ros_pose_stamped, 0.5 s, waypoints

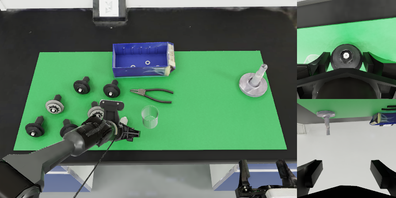R 182 -293 177, 99 2 -10, -2 100 5, 85. L 334 101 44, 37 -14 -92, 16 98 -9, 65. Camera -2 -5 849, 50 1 -87, 0 -100 -1
right_pose: {position: {x: 0.1823, y: -0.2927, z: 0.1771}, orientation: {x: 0.012, y: 0.741, z: 0.025, w: 0.671}}
right_gripper: {position: 0.0854}
left_pose: {position: {x: 0.3340, y: 0.1015, z: 0.0435}, orientation: {x: 0.072, y: 0.976, z: -0.059, w: 0.196}}
left_gripper: {position: 0.0649}

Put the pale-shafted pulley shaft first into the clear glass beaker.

left_pose: {position: {x: 0.3535, y: 0.0801, z: 0.1168}, orientation: {x: -0.100, y: 0.973, z: -0.132, w: 0.159}}
left_gripper: {position: 0.0242}
